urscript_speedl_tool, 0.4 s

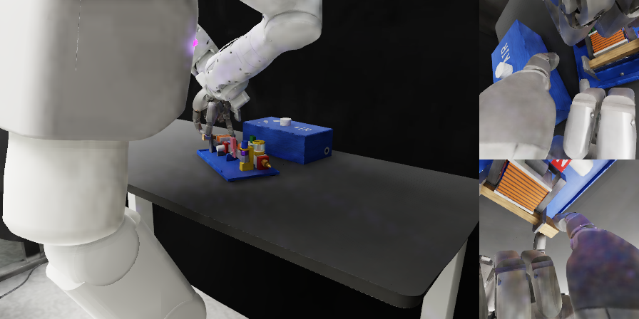R -97 283 1145, 5 100 7, 35 5 -94, 24, tips -41 -83 195, -38 -112 194, -19 -80 97, 0 -82 92, 20 -87 81. L -17 266 1193, 38 38 -84, -29 92 28, 45, tips -47 74 198, -45 127 199, -17 78 100, 1 80 93, 21 82 84. Camera 347, 0 30 95, 100 0 0

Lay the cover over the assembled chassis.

speedl(in_tool([0.001, 0.000, -0.032, 0.00, 0.00, 0.00]), a=5) # right
rq_move(184) # right
set_thumb([0.000, 0.000, 0.000]) # right
set_index([0.000, 0.000, 0.000]) # right
set_middle([0.000, 0.000, 0.000]) # right
set_ring([0.000, 0.000, 0.000]) # right
set_little([0.000, 0.000, 0.000]) # right
speedl(in_tool([-0.006, -0.006, -0.019, 0.00, 0.00, 0.00]), a=5) # left
rq_move(132) # left
set_thumb([0.000, 0.000, 0.000]) # left
set_index([0.000, 0.000, 0.000]) # left
set_middle([0.000, 0.000, 0.000]) # left
set_ring([0.000, 0.000, 0.000]) # left
set_little([0.000, 0.000, 0.000]) # left
